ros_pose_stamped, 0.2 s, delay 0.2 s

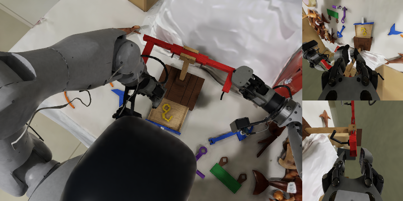R 485 -68 307, 8 100 1, -2 -1 100, 42. L 325 82 271, 4 -44 -90, -7 89 -44, 12. Camera 122 -30 1221, 19 12 -97, 54 -84 0
right_pose: {position: {x: 0.4850, y: -0.0678, z: 0.3068}, orientation: {x: 0.022, y: 0.702, z: 0.711, w: 0.036}}
right_gripper: {position: 0.0417}
left_pose: {position: {x: 0.3246, y: 0.0820, z: 0.2713}, orientation: {x: -0.039, y: 0.973, z: -0.228, w: 0.012}}
left_gripper: {position: 0.0116}

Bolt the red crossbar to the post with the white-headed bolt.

right_pose: {position: {x: 0.4826, y: -0.0555, z: 0.3068}, orientation: {x: 0.020, y: 0.703, z: 0.711, w: 0.032}}
right_gripper: {position: 0.0424}
left_pose: {position: {x: 0.3767, y: 0.0479, z: 0.3157}, orientation: {x: -0.087, y: 0.962, z: -0.257, w: 0.024}}
left_gripper: {position: 0.0000}
